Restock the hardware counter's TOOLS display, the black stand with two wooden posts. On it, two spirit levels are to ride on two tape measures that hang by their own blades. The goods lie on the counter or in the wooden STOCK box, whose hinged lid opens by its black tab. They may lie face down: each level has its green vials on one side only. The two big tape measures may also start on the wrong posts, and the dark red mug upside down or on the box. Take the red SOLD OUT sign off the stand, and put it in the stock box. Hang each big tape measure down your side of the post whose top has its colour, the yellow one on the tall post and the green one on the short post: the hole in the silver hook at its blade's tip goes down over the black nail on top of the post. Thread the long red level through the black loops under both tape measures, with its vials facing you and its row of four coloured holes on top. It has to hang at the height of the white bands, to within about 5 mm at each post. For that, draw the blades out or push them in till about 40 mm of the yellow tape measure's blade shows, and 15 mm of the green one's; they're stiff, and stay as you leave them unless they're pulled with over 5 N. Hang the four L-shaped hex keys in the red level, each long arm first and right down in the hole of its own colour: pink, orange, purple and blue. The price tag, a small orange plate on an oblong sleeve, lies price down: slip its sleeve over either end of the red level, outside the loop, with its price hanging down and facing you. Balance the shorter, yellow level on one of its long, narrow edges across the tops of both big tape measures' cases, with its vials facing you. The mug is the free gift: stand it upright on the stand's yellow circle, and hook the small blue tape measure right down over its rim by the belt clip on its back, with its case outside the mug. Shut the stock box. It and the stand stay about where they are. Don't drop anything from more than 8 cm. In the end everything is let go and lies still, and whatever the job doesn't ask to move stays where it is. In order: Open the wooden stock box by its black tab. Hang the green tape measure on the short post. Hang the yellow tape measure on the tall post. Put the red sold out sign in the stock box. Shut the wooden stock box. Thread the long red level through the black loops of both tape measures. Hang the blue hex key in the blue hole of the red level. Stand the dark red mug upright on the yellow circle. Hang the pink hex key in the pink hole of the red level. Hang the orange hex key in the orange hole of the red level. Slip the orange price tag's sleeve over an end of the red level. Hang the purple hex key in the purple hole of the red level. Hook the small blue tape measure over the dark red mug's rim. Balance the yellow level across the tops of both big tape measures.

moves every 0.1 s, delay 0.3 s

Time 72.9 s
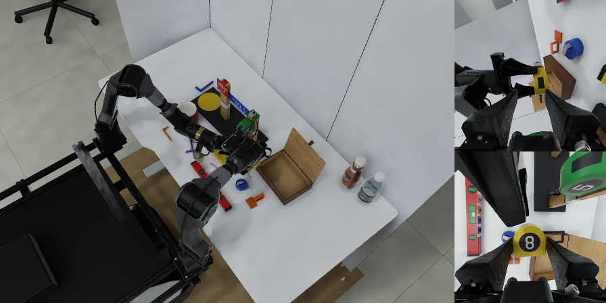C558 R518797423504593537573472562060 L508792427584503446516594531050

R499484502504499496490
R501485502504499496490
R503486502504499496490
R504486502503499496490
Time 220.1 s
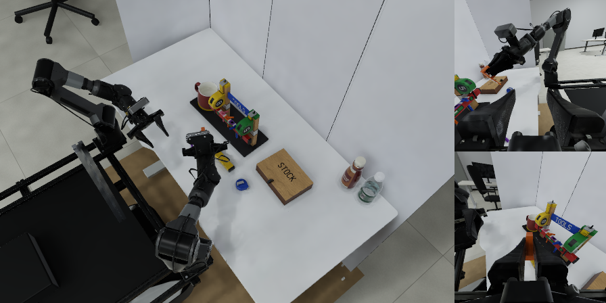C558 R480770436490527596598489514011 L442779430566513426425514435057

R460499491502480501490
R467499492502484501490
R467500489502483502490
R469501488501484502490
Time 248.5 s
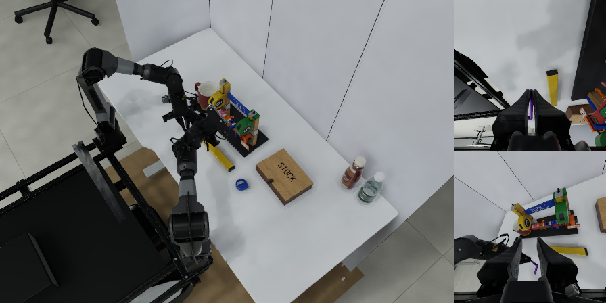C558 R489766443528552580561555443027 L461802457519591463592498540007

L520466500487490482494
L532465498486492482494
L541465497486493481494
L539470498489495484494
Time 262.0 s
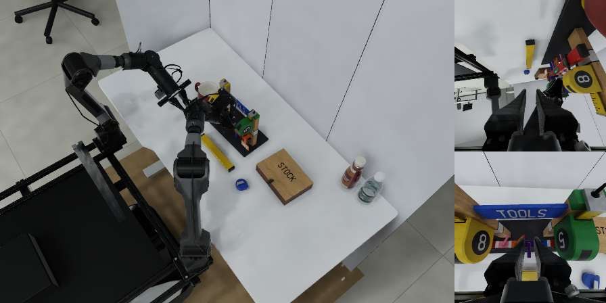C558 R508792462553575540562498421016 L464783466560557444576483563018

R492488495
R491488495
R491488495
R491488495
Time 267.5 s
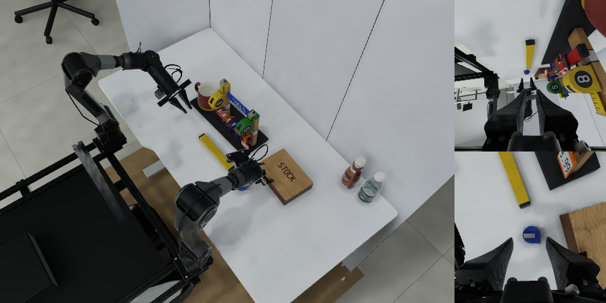C558 R514813410491594533596499529061 L464783466560557443576483563018

hold
hold
hold
hold
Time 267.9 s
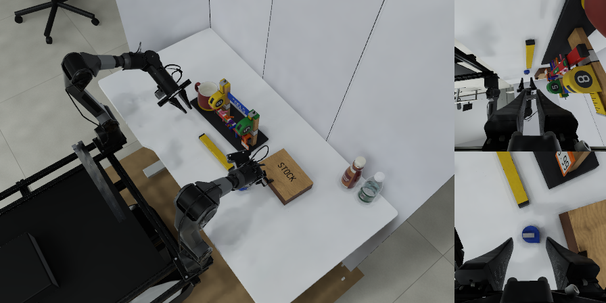C558 R514813410492594533596499528061 L464783466560557443576483563018

R500509503500499500500 L495509501508501500500
R500516507500498500500 L491517502516503499500
R499519509 L488523506522504499508
R498518509 L488525507525505499508
R497516508 L489523509526505498507
R497515507 L489521510526506497500
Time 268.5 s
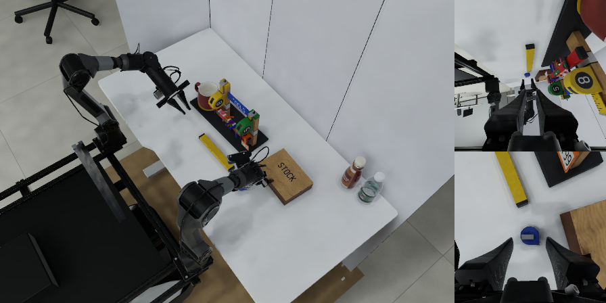C558 R514817411491594533596500528061 L461787466559562449577475559022

R498509505 L490518512526507497506
R499504503 L491516512526507496505
R499501502 L492514513526507495506
R498500501 L493512514526508495500
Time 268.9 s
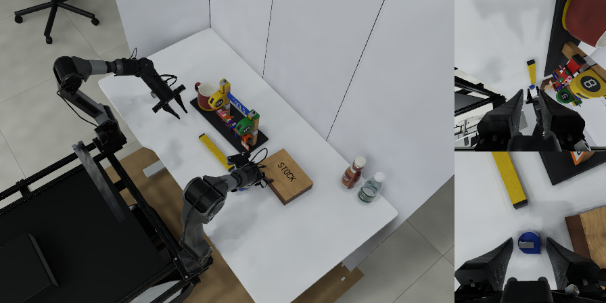C558 R514822413491594533596499528061 L456795468558574465580458543032

R498500501500498500460 L494509514526508495506
R498500501500498500460 L495507514526508494500
R498488501500498500460 L496504514525509493506
R498476500500499500460 L497503514525509493500
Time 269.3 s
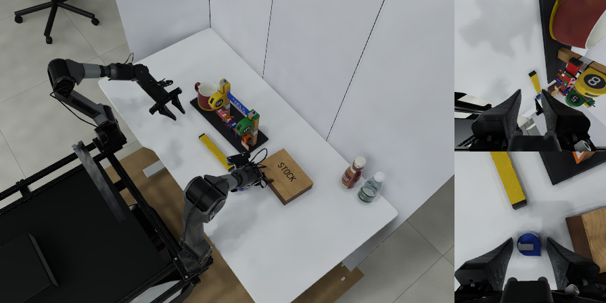C558 R514822414491594533596499528047 L453799471559578478581446525038

R492467507502502503460 L499500514525509493506
R485462514503504506460 L500499514525509493500
R486472512503504506490 L502497511518507494500
R481475516504505508490 L503496509516506495500
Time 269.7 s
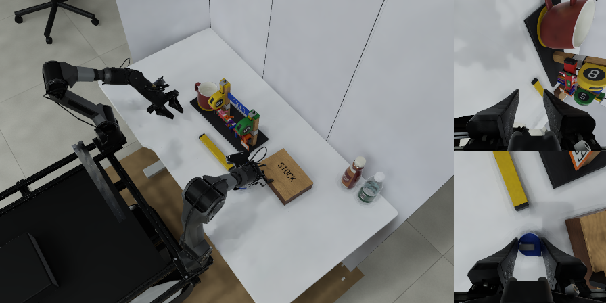C558 R513818414490594533596500529041 L451801474562578492578438503046

R476475521505506510490 L503495508515506495500
R472472526506507512490 L503495509516507494500
R480478519504506509490 L503496507512505495500
R479478519504506510490 L504495506513505495508
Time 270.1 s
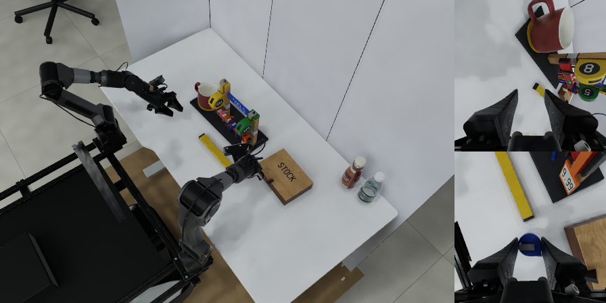C558 R507811419484592537597507525041 L450801477566576500575435486048

R476476521505507511490 L504494506514505494508
R472472526506508513490 L505493508516506494500
R479477519505506509490 L505493506512504495500
R479477519505506510490 L505492505512505494500
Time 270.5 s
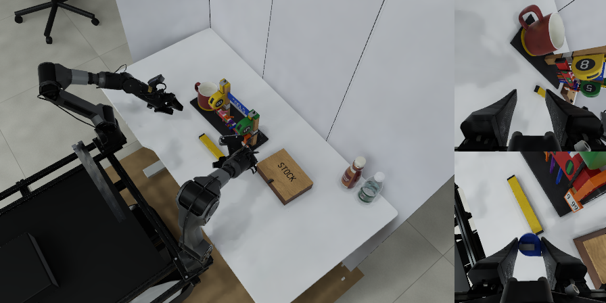C558 R500806426477588542597517519041 L450801479569573505571435473055

R476475521505506511490 L506492505514506494500
R472471525506507513490 L506491506515507493500
R479477519505505509490 L506491505512505494500
R479478519505506510490 L506490504512506494507
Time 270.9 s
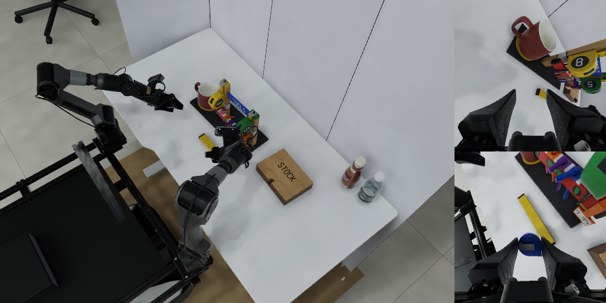C558 R492801433470583547595527512041 L450801480572569510567436463055

R477476522505507511490 L507490504513506494507
R473472527506508513490 L507489504516507493500
R482478521505506509490 L507491503513506494500
R486478524505506509490 L507490503513506494500
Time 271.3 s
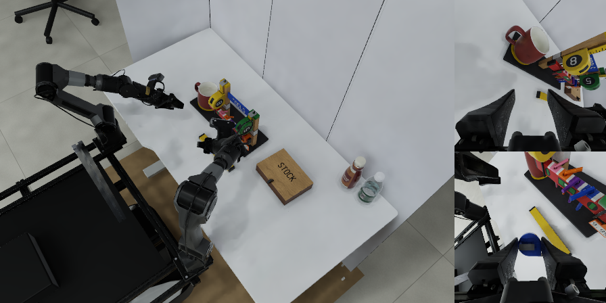C558 R484796439463577552592538508041 L451799482575564514562438452062

R487476529505506511490 L508489503514506494500
R487473534505507513490 L508488502516507493500
R490470536504505515490 L508487501516508493500
R494470538503504515490 L509487500516508493500
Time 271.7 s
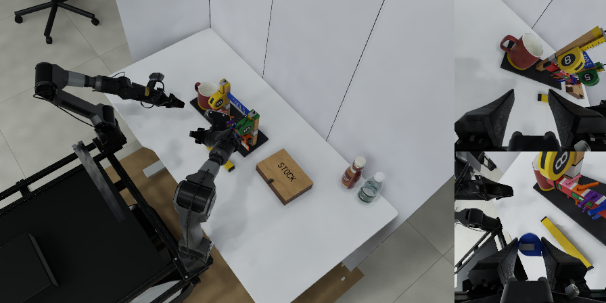C558 R477790447459570558588548504041 L452798483579559517557442441062

R496469538503503515490 L509486499516509493500
R496477526502501511490 L508488499513507494500
R497485513501500507490 L509487497516508493500
R497491504501499503490 L510485496519510492500
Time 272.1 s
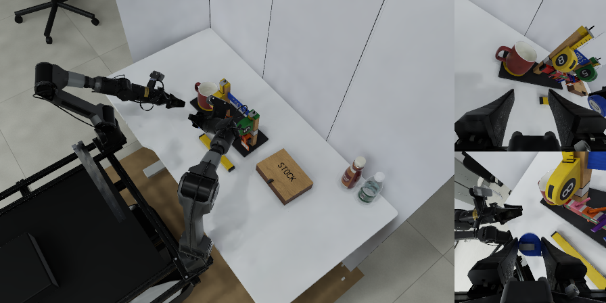C558 R475782460453561564579561501041 L454796485583553519549450429062

R497493500 L512483494522512490500
R498493500 L513482493522512490500
R498493500 L513482491522513490500
R498493500 L513483489522514490500
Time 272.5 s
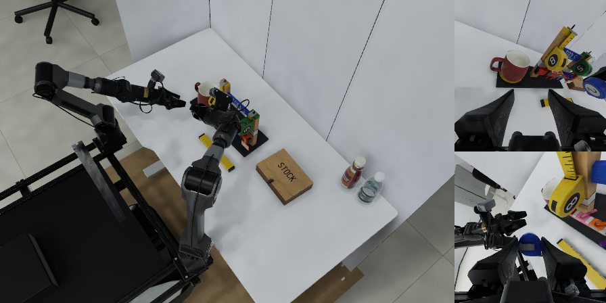C558 R475781463450558564576565500041 L456793484588544520538461416062

R498494500 L512484485522515490500
R499496500 L512485483521515491500
R500497499 L511485481521515490500
R500498500 L510485479520515490500
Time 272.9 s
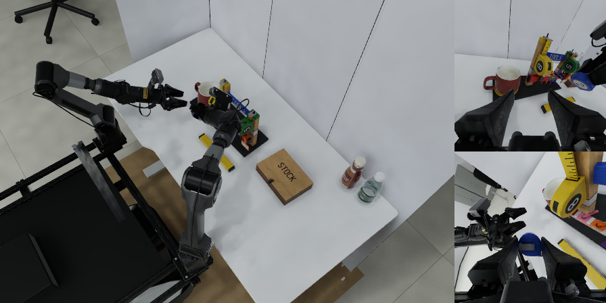C558 R475780464449557564576565501041 L459788482594530515523478405062

L508486475520516490500
L507486472519517490500
L505488471518517490500
L503490472515516490500
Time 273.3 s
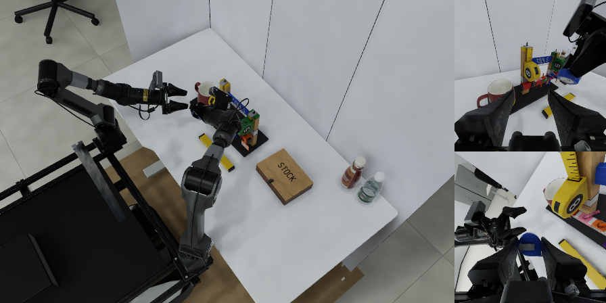C558 R475779464449557564576566501041 L462784478598519507508498400062

L502492475512513492500
L501493479509511493500
L501494482507509494500
L500495483506509495500
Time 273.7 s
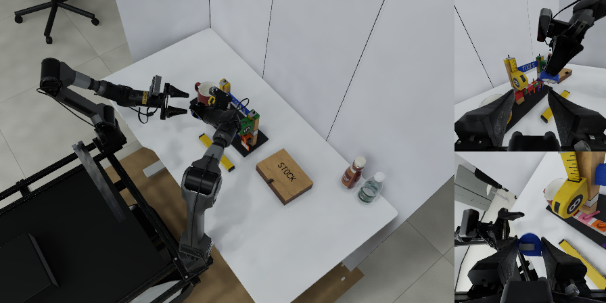C558 R475779464449557564575566501041 L463781471599510494493516402062

L500496484505508495500
L500497484505508496500
L500497485505508496500
L500497486504507496500
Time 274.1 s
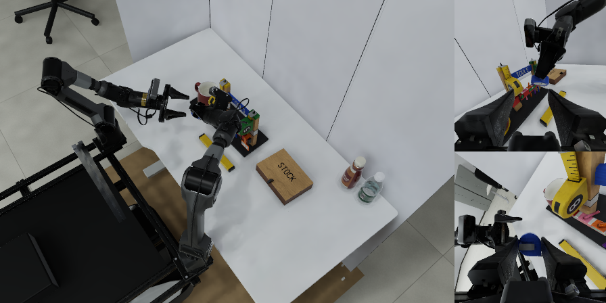C558 R475779464449557564575566501041 L463780467599506488487523404062

L500498489502505497500
L500498493501504498500
L501499494500503499500
L501499495
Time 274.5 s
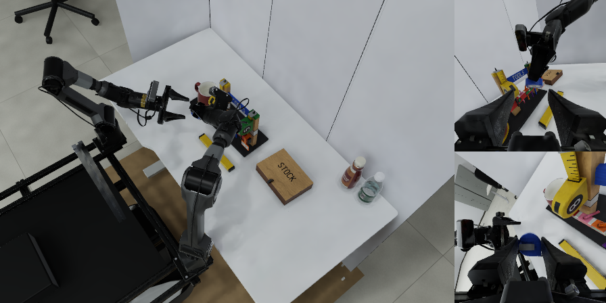C558 R475779464449557564575566501041 L462779465599503483483528406062

L501499495
L501498496
L500499497
L500499498
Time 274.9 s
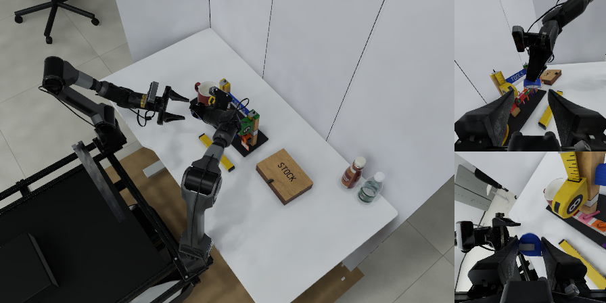C558 R475779464449557564575566501041 L463779464598503482482529406062

hold
hold
hold
hold
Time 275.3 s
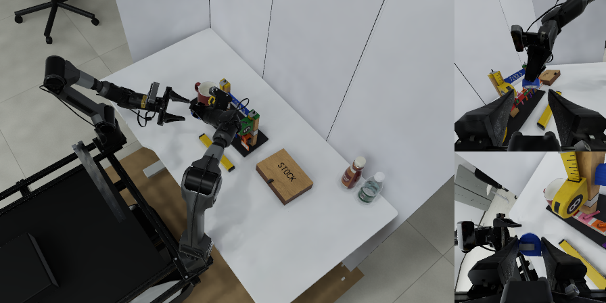C558 R475779464449557564575566501041 L463780463598504481481528406062

L508499499
L514499499500501500500
L515497499
L515498500
L513498499
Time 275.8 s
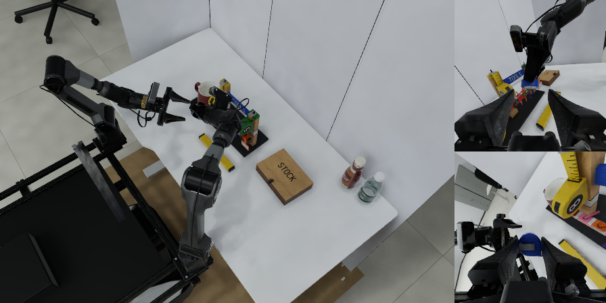C558 R475779464449557564576566501041 L464780463598504480479528406062

L512497500
L508497501
L507497501
L508497500
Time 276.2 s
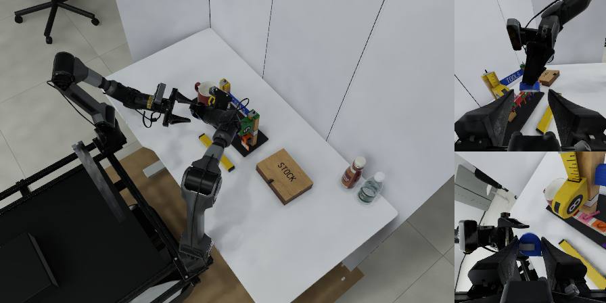C558 R475779464449557564576566501041 L469781462598505479478527406062

L509498500
L509498500
L506497500
L504497501
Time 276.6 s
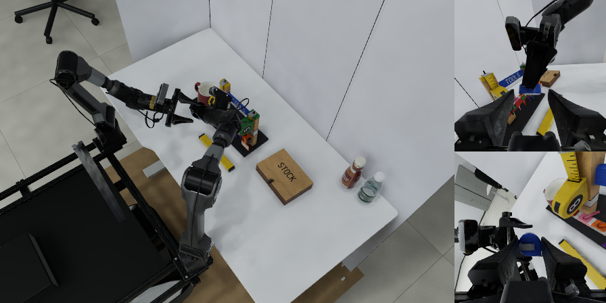C558 R475779464449557564576566501041 L471781462598505479478527406062

L502497501
L502498502
L501498502
L501498502
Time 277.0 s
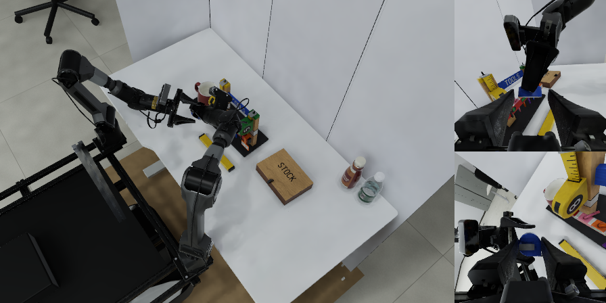C558 R475779464449557564576566501041 L472781461598504479478528406062

L501498502501499499460
L501498501501500499460
L501499501500500500460
L500499500500500500460
L500499500500500500460
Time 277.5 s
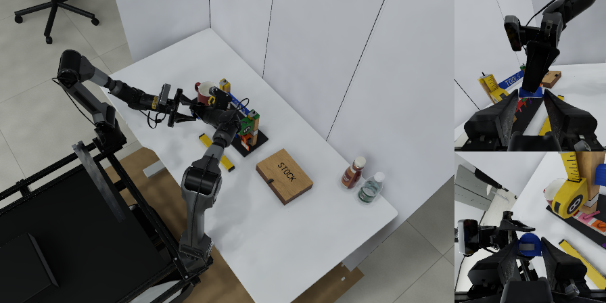C558 R475779464449557564576566502041 L472780462598504480479528406042

L500499500500500500460
hold
hold
hold
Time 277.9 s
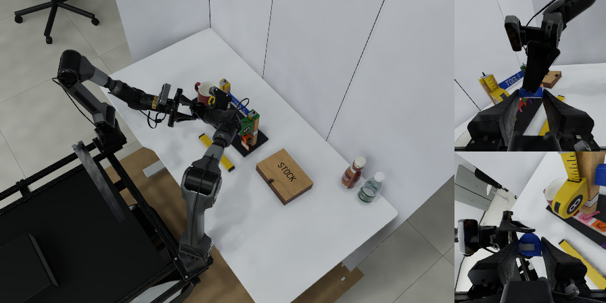C558 R475779464449557564576565502042 L472780462598504479479528406042

hold
R500500500500500500514
R500500500500500500512
R500500500499500500510
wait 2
R500502499
R508495489
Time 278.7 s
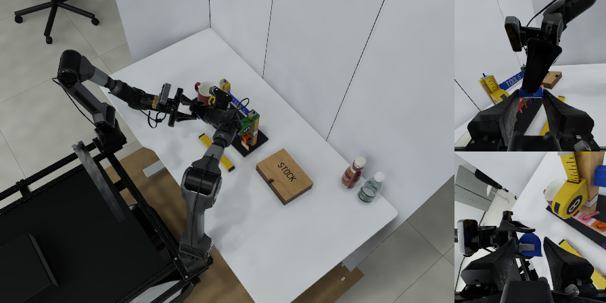C558 R475778464449557565575566501052 L473780462598504480479528406042

R515487479
R514487481
R515496479500499496500
R515505478501497492500
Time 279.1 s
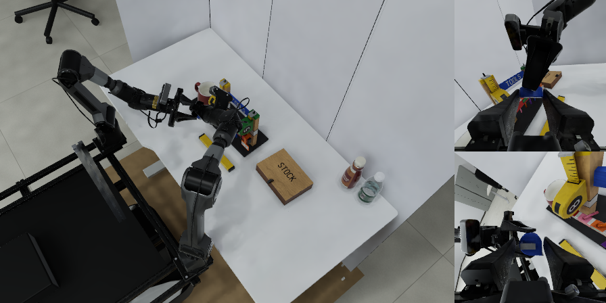C558 R476776462449557564575566502052 L473780462598504480479528406042

R514517476502493486500 L500503515502494503490
R512525477503491482500 L500505531504487507490
R508523484502492485500 L500504530503488507490
R508524484502492485500 L499503535503485508490
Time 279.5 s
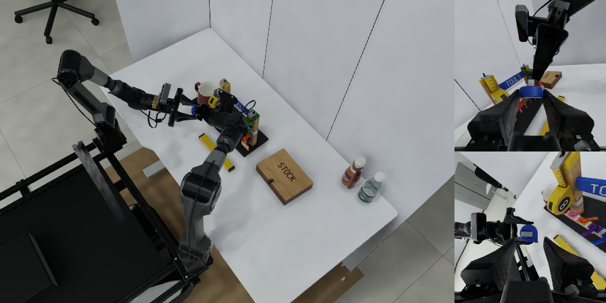C558 R481775455452559564580560505052 L472780462598504480480528406042

R511525483503492483500 L496502539503484509490
R510520486502494486500 L497501533502487507490
R510522484502492484500 L495503535501486509490
R511525481502490482500 L493503538500484511490
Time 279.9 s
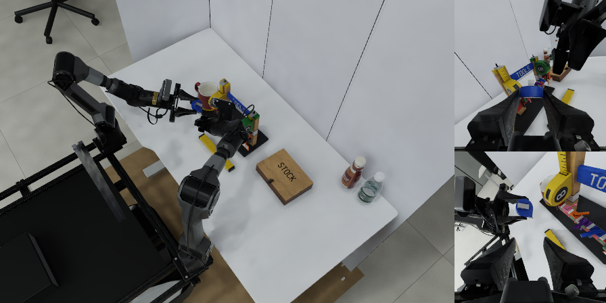C558 R482782449454565560587546516052 L471782473599515496492530405042

R509521485502492486500 L494502529500487508490
R509522484502491486500 L493504529499487510490
R509524481502490484500 L493505533498487512490
R511528477502487481500 L493507536496485516490
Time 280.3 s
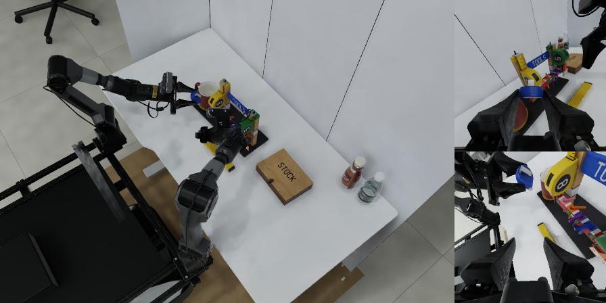C558 R483788444459571557591531527052 L469783484596526512503530405042

R512530475502485480500 L494509536494485517490
R520533480501486481500 L496511530493488518490
R526536485499486482500 L498513526491489518490
R524529491499490486500 L500512518492493514490
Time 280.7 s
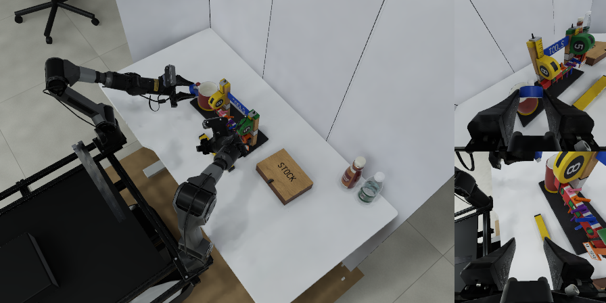C558 R485795437464577553590514541052 L466785494588541524513529405042

R525531494497492488500 L500511513492495512490
R525531495497493490500 L500510509493497511490
R525531495496493491500 L500508508493497510490
R523527496497494493500 L500507507494498508490
